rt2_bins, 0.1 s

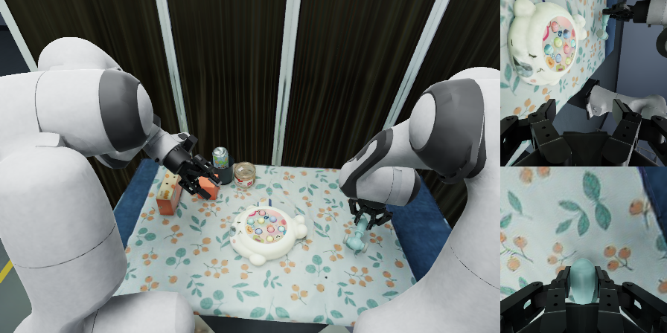R 437 -328 55, -4 1 -100, -52 -85 2, 28. L 430 158 203, -42 -78 -47, -9 -48 87, 68. Camera -134 37 822, 73 1 -68, 3 -100 1

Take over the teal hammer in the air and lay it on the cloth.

0 128 127 125 128 128 128 255 128 128 128 128 128 128 52
